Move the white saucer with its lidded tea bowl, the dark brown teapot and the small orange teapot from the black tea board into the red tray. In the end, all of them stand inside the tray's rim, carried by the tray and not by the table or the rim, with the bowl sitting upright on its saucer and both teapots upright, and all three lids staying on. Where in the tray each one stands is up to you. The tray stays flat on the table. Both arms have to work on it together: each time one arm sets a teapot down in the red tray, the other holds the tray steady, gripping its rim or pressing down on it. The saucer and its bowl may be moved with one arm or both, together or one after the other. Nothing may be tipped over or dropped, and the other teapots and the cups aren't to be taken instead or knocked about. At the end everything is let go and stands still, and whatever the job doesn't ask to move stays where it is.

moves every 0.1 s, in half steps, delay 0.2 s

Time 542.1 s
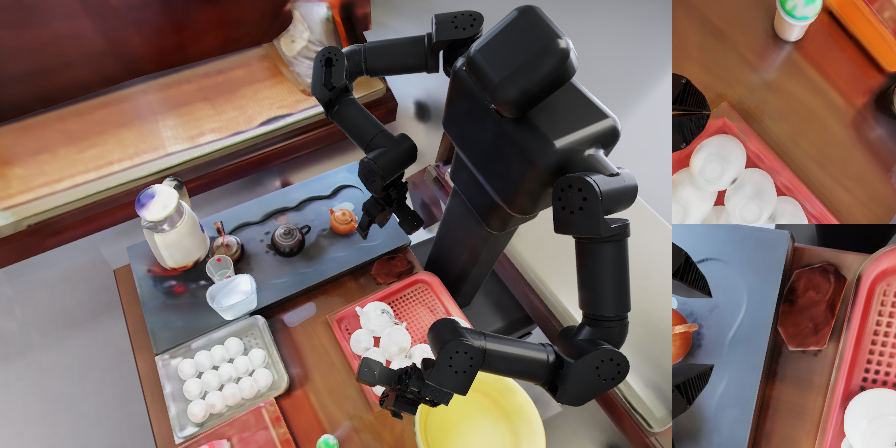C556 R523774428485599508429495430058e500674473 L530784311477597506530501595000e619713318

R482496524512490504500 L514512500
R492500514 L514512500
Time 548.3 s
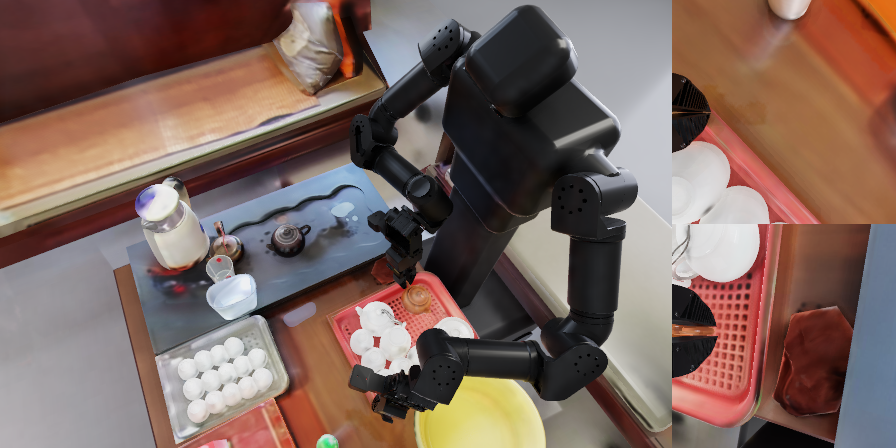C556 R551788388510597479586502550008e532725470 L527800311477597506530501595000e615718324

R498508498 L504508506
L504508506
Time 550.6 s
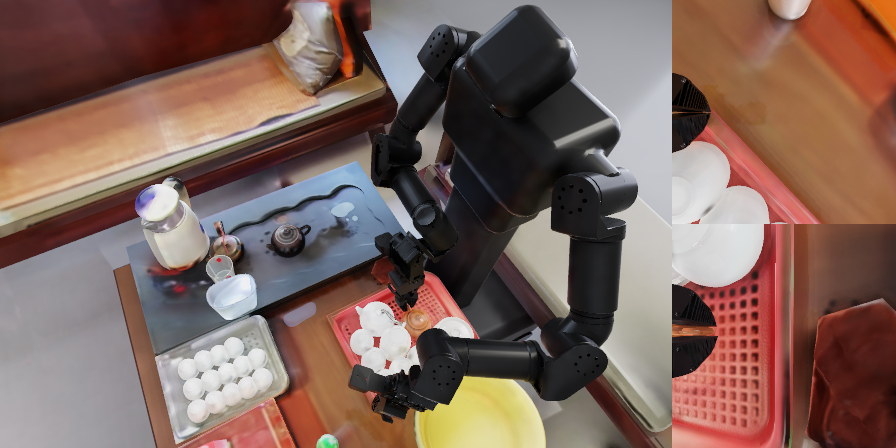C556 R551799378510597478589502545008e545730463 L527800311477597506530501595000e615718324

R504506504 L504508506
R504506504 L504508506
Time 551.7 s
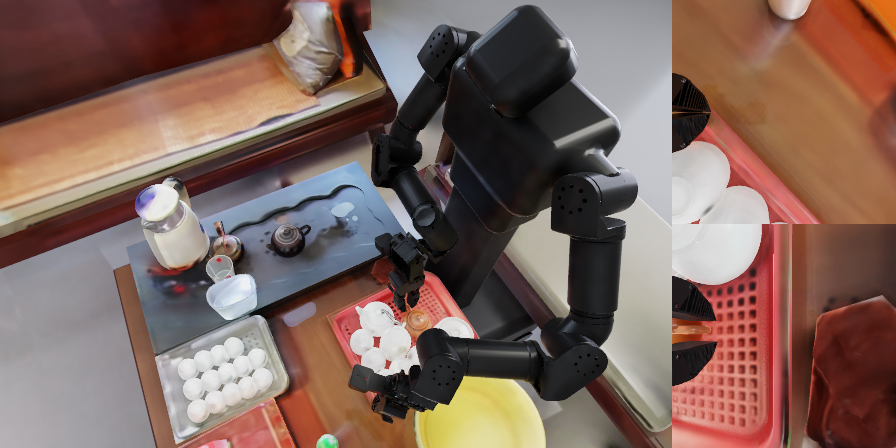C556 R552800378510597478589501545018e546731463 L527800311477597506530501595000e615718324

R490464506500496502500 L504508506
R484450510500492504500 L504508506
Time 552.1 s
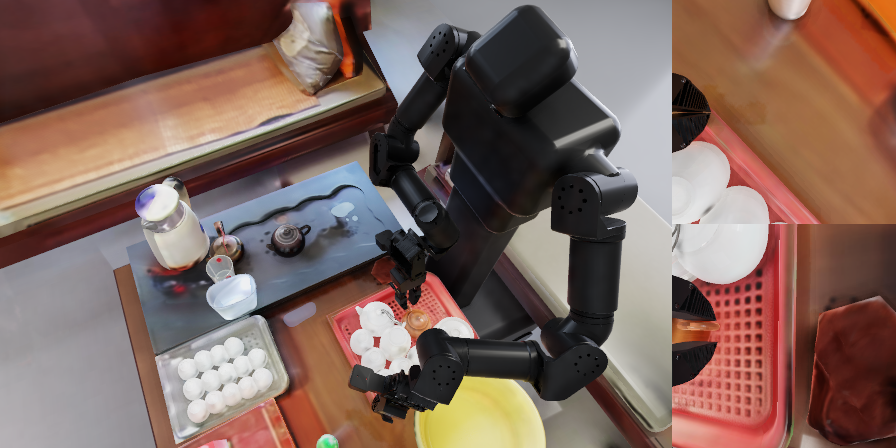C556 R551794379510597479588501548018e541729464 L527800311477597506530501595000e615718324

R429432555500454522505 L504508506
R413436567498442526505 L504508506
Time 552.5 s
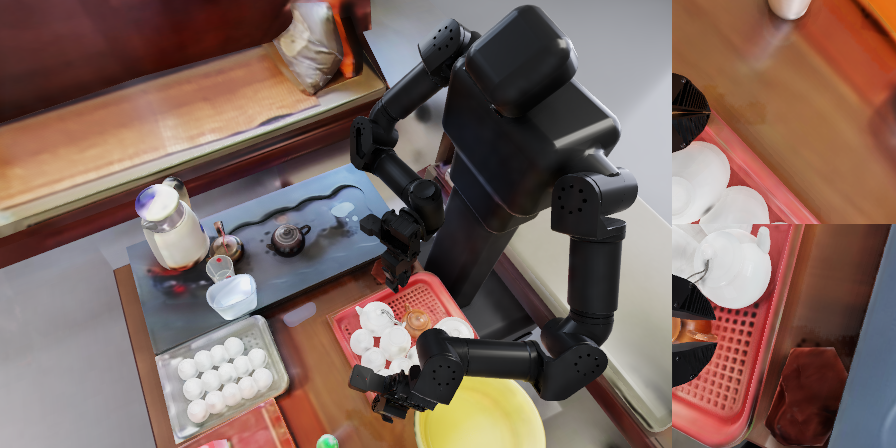C556 R539781390503598480568512573022e524719475 L527800311477597506530501595000e615718324

R391466588506434528500 L504508506
R389474588506436528500 L504508506
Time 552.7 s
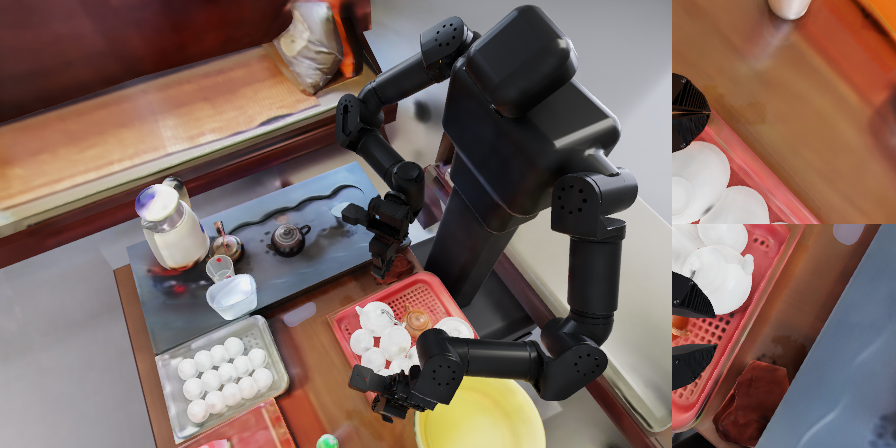C556 R529777399499598482547517587024e517710487 L527800311477597506530501595000e615718324

R387484592508436526500 L504508506
R387488594510436526500 L504508506
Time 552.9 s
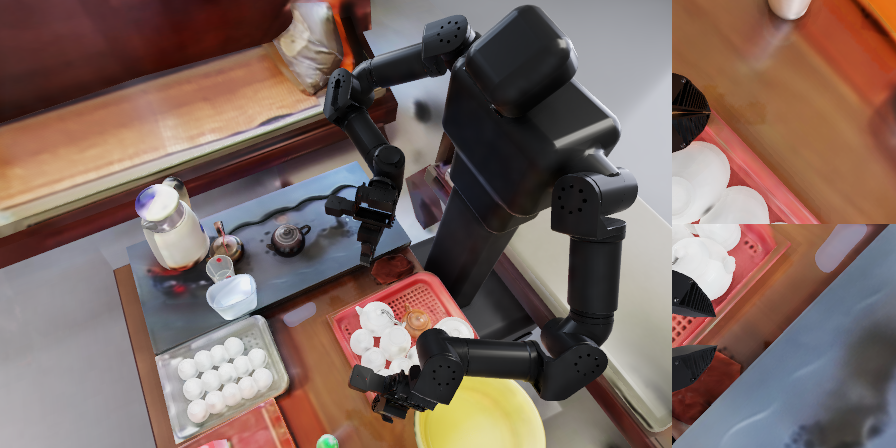C556 R518774408493598483522518596025e512700499 L527800311477597506530501595000e615718324

R383492594512438526505 L504508506
R383496592514438526505 L504508506
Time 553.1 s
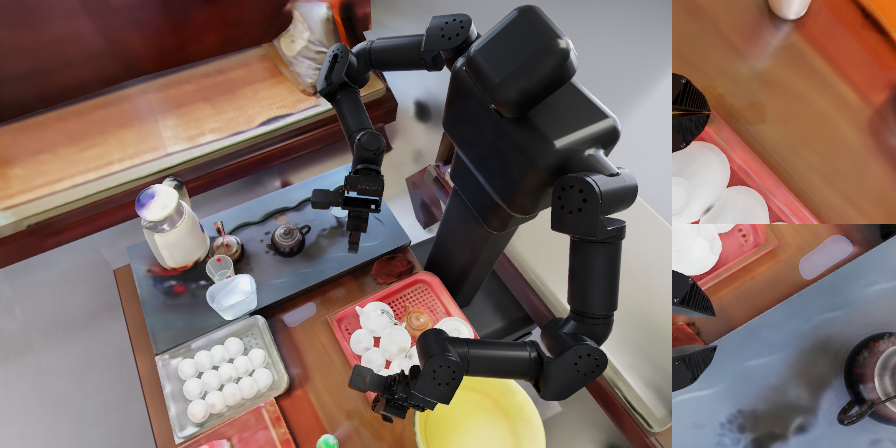C556 R508773417489598483497517599025e511691508 L527800311477597506530501595000e615718324

R397496581514448522500 L504508506
R413496571514458518500e508472526 L504508506
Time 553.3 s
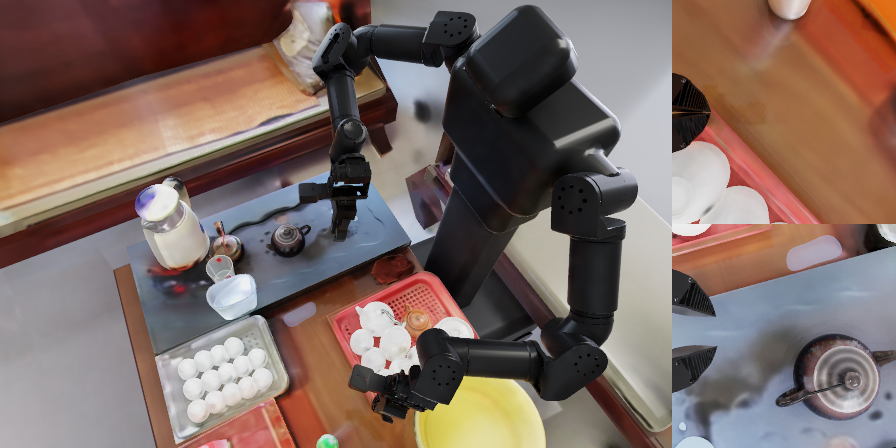C556 R497773426484597484472511595028e510684514 L527800311477597506530501595000e615718324

R441496547510472512500e506488516 L504508506
R458498531506482508500 L504508506
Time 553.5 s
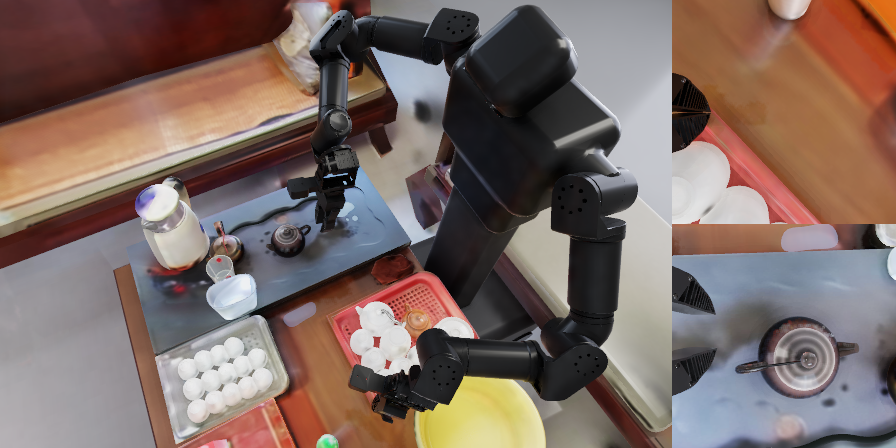C556 R488773433480597486456504590029e511681517 L527800311477597506530501595000e615718324

R480498514502490504500 L504508506
R490498508 L504508506
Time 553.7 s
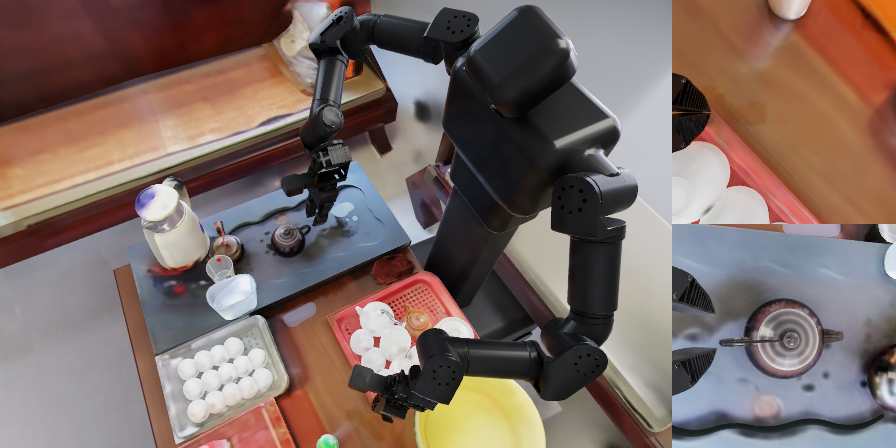C556 R484773437478597487449501586029e511680518 L527800311477597506530501595000e615718324

L504508506
L504508506
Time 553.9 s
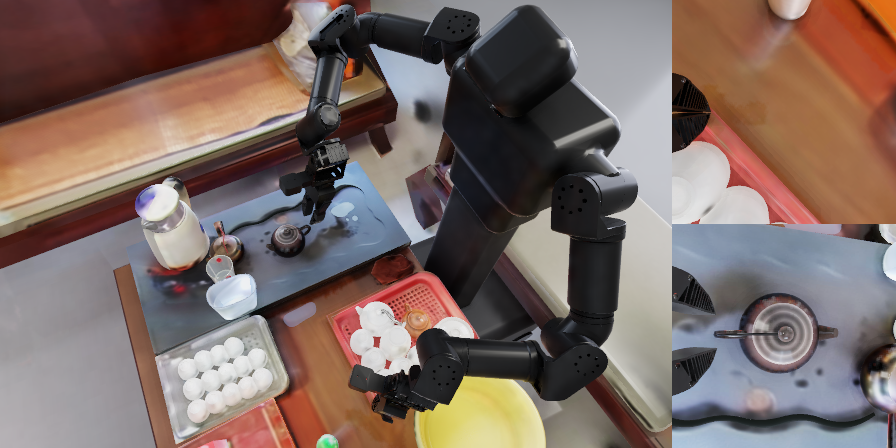C556 R483773437478597487449500586029e511679518 L527800311477597506530501595000e615718324

L504508506
L504508506
L504508506
L504508506
R498508500 L504508506
R496516500 L504508506
R494532500 L504508506
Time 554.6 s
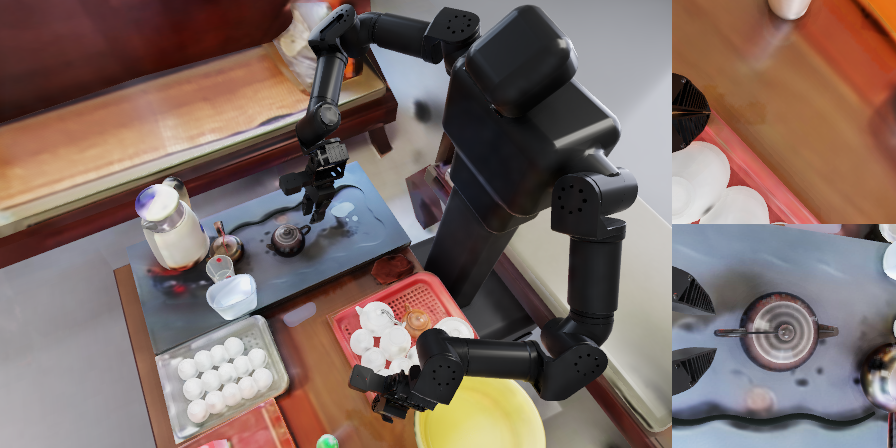C556 R483773438477596486449500586029e511679518 L527800311477597506530501595000e615718324

R492544496 L504508506
R492550496500500500494 L504508506
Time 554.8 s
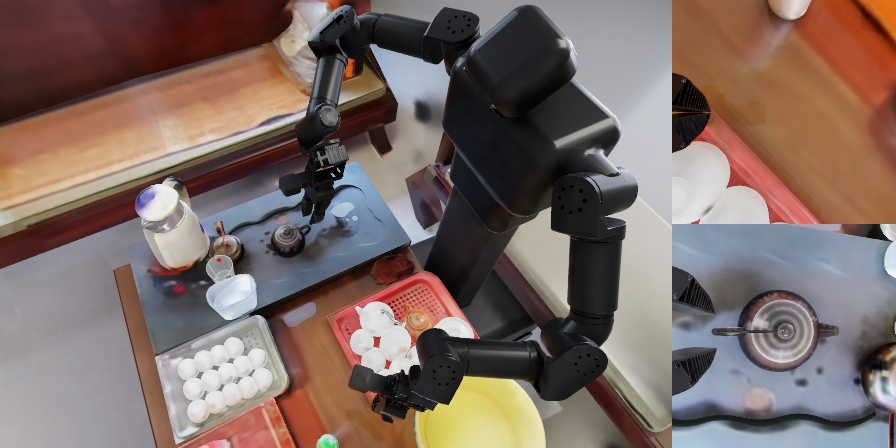C556 R482776438477596486448500586029e511680517 L527800311477597506530501595000e615718324

R492548496500500500494 L504508506
R494540498500500498494 L504508506
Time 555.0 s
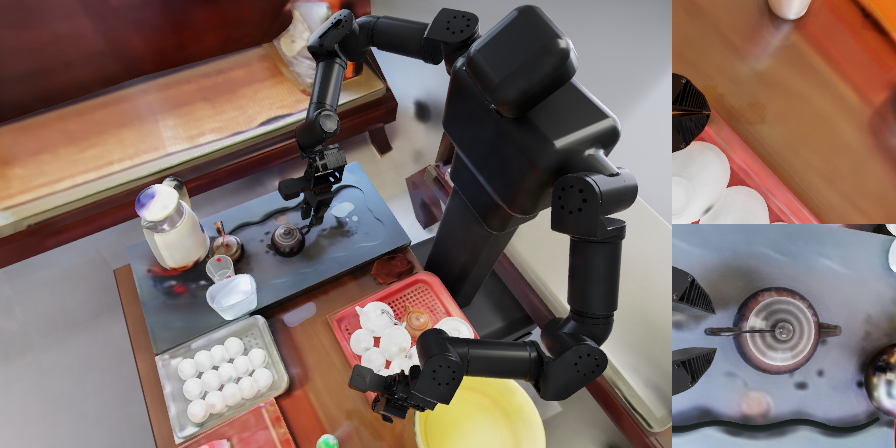C556 R481780437477596486448500586029e511682516 L527800311477597506530501595000e615718324

R494532498 L504508506
R494522498 L504508506
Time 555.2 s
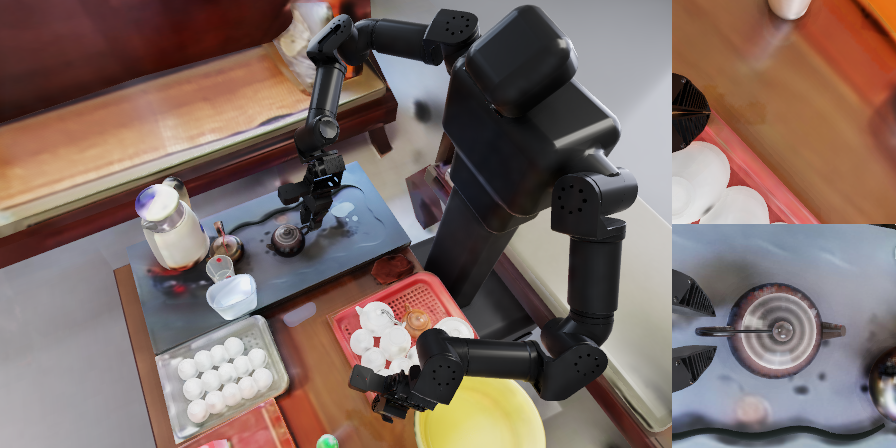C556 R480785437478596486448501585024e510684514 L527800311477597506530501595000e615718324

R498514498 L504508506
R498506498500500500477 L504508506
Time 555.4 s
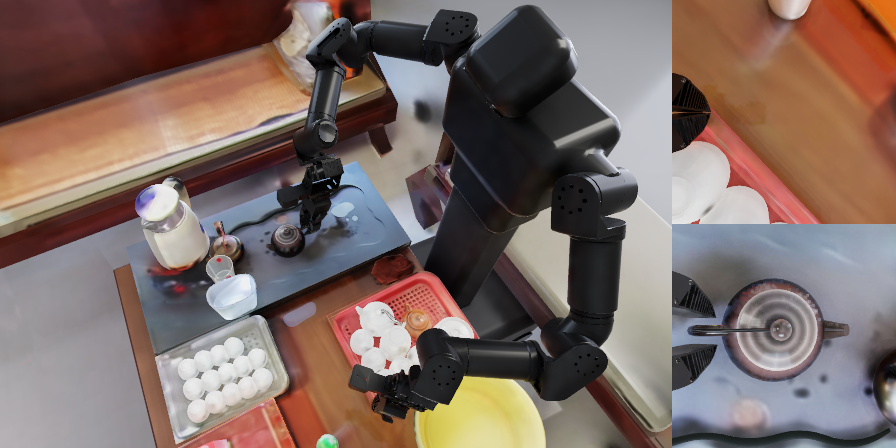C556 R480787437478597486448501585023e510685513 L527800311477597506530501595000e615718324

R498502498500500500477 L504508506
R500502498500500500485 L504508506
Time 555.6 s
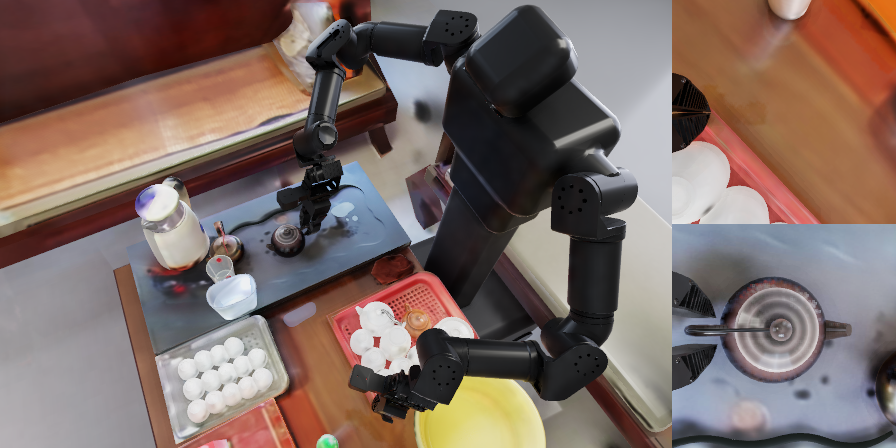C556 R480787437478597486448501585013e510685513 L527800311477597506530501595000e615718324

R500502498500500500491e504510500 L504508506
R500502498500500500491 L504508506
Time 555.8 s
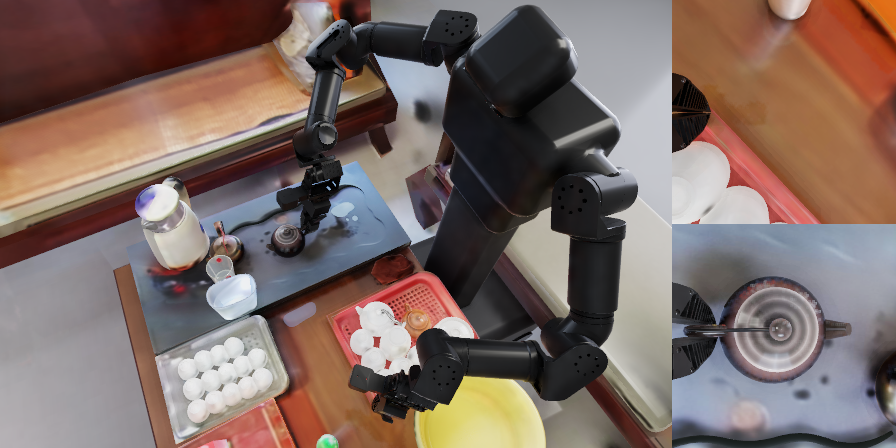C556 R480787437478597486448501585010e510685513 L527800311477597506530501595000e615718324

R500502500500502500491 L504508506
L504508506
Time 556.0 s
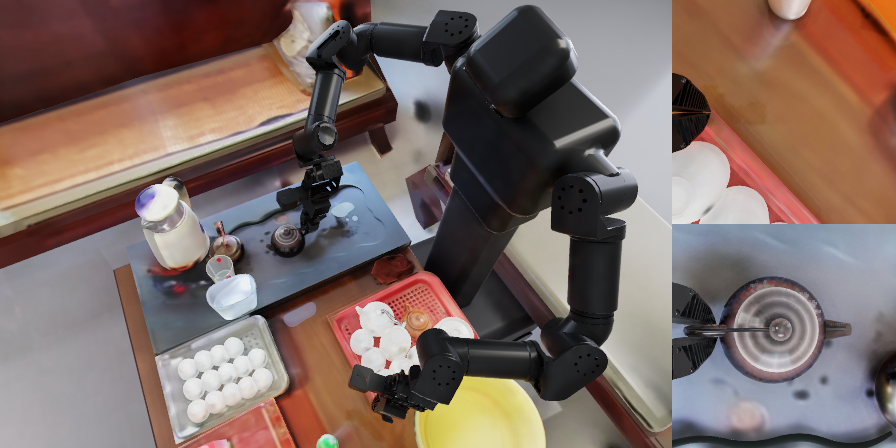C556 R479787436478597486448501585010e510686513 L527800311477597506530501595000e615718324

L504508506
L504508506
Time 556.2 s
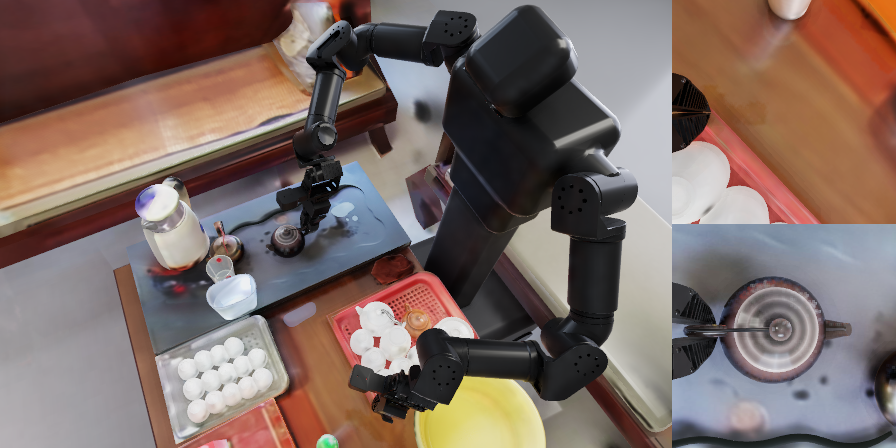C556 R479787436478597486448501586010e510686513 L527800311477597506530501595000e615718324

L504508506
R502494500 L504508506
R502488500 L504508506
R508478500500490500491 L504508506
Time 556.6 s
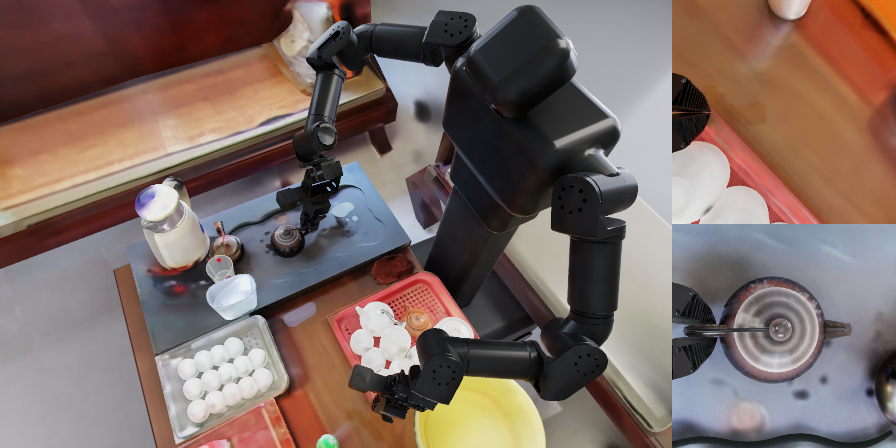C556 R480787436478597486449500586010e510686513 L527800311477597506530501595000e615718324

R510468498500480502491 L504508506
R522462494498466502491 L504508506
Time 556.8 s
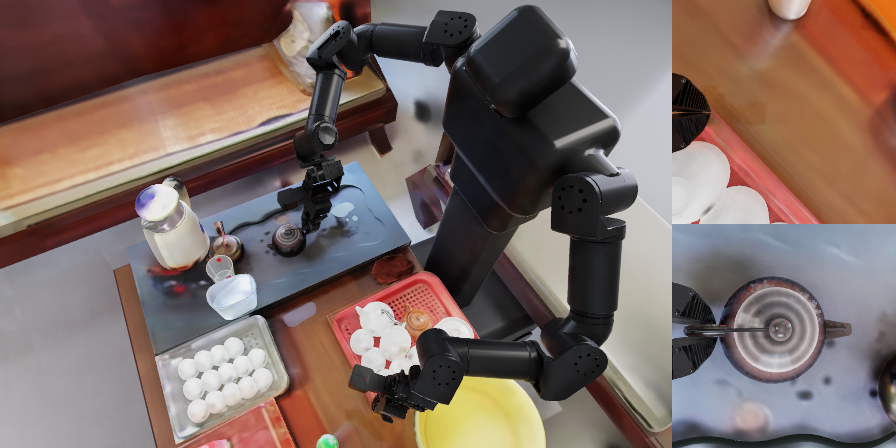C556 R481786437479597486446500584010e510685513 L527800311477597506530501595000e615718324

R534464494498454500491 L504508506
R546470491500440500491 L504508506
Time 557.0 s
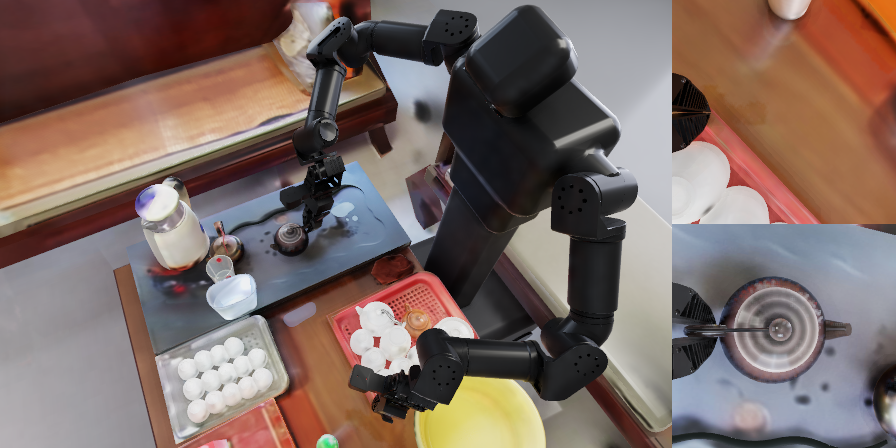C556 R483783437480597484437500578010e510683515 L527800311477597506530501595000e615718324

R550476487498428502491 L504508506
R556484477498422502491e496496496 L504508506
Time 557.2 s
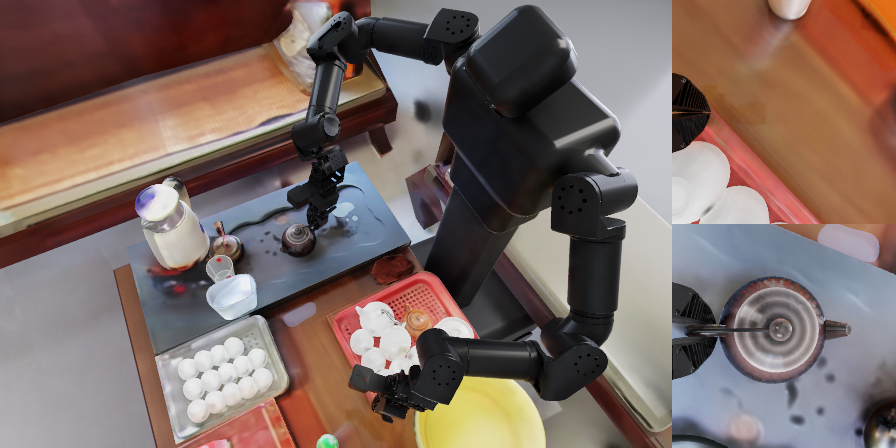C556 R488781436485597480422500562010e510681515 L527800311477597506530501595000e615718324

R556490475500420500491e494502488 L504508506
R561492459498420500491 L504508506
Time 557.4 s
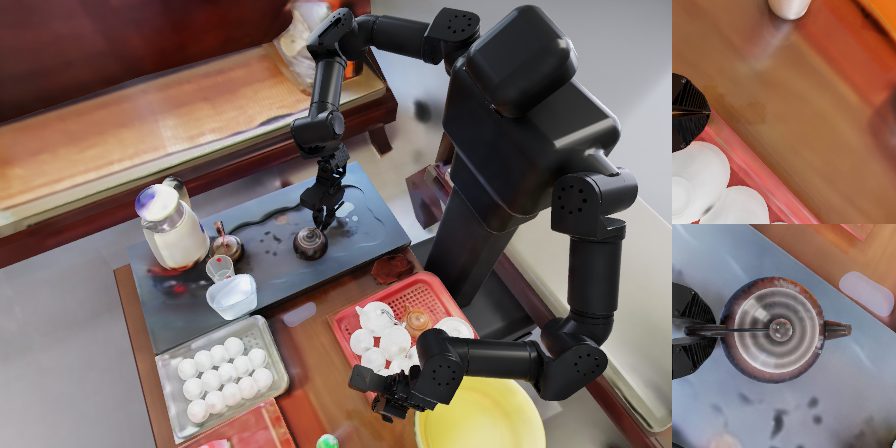C556 R493780435490597477407500538010e510680515 L527800311477597506530501595000e615718324

R563492455498422500491 L504508506
R569494449500426500491 L504508506
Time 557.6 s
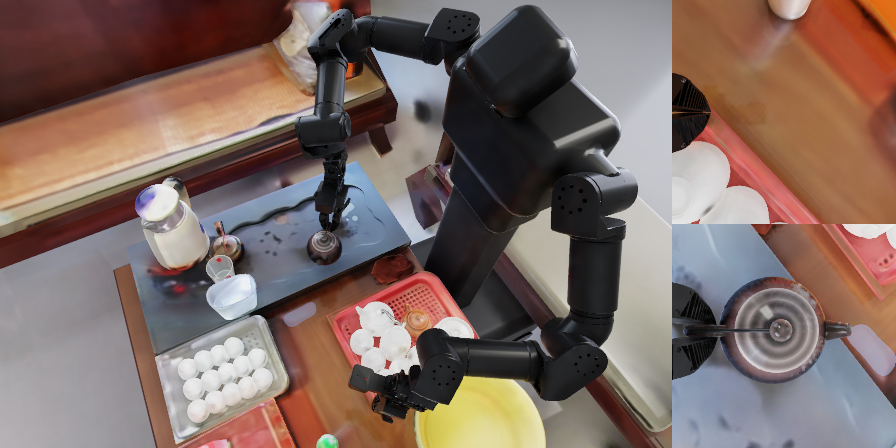C556 R499780432498597475400500509010e508680513 L527800311477597506530501595000e615718324

R573494445500430500491 L504508506
R583494435498434500491e479502440 L504508506
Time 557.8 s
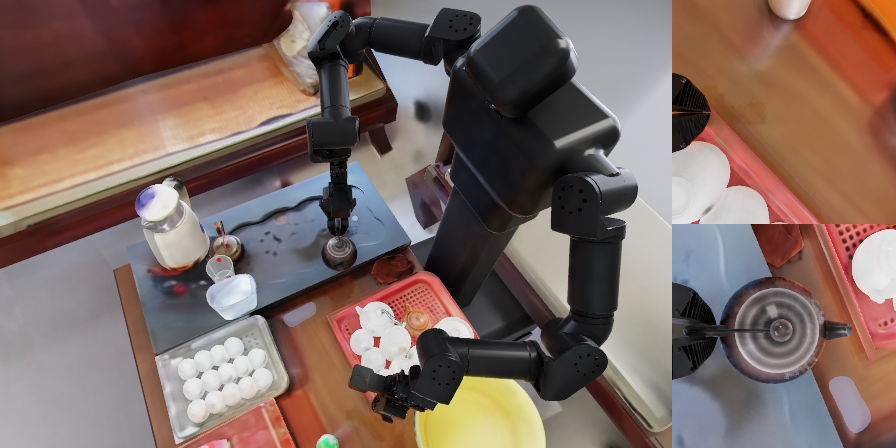C556 R505780427505597476402501482010e506679509 L527800311477597506530501595000e615718324

R587494435498438500491e481508432 L504508506
R593500431498440498491 L504508506
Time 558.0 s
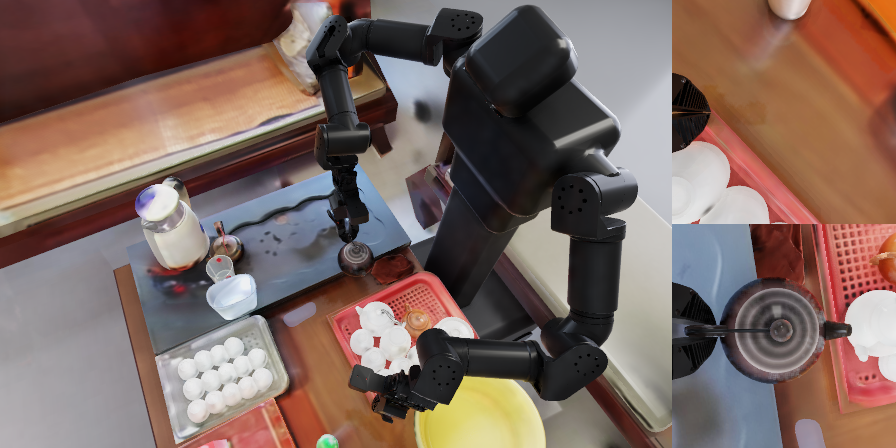C556 R513780421510597477409500459010e504679503 L527800311477597506530501595000e615718324

R591502429498440500491 L504508506
R585508429500442500491 L504508506
